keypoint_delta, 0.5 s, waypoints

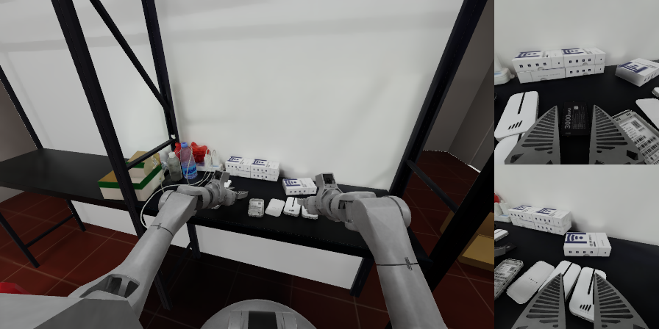R 230 492 633, -8 56 82, 100 0 9, 53. L -41 530 747, 44 47 77, 87 -1 -49, 61. Base. Camera 557, 0 46 89, 100 1 0

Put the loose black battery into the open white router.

R500500500506501501497500499 L498509500495502503502500497 B499500500
